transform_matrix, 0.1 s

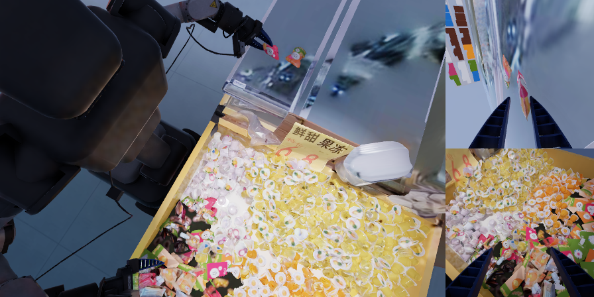R 296 -346 364, 62 45 -65, 58 -81 -1, 86. L 226 563 323, 85 19 -49, -48 -11 -87, 29. Camera 369 -104 1081, -13 25 -96, 89 46 0
right matrix: 0.529 0.582 0.618 0.296 0.372 -0.813 0.448 -0.346 0.763 -0.007 -0.646 0.364; gripper: 0.086
left matrix: 0.222 -0.476 0.851 0.226 -0.975 -0.109 0.194 0.563 0.000 -0.873 -0.488 0.323; gripper: 0.029

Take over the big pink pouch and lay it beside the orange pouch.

right matrix: 0.529 0.582 0.617 0.296 0.372 -0.813 0.448 -0.345 0.763 -0.008 -0.647 0.365
left matrix: 0.222 -0.476 0.851 0.215 -0.975 -0.108 0.194 0.560 0.000 -0.873 -0.488 0.325; gripper: 0.030
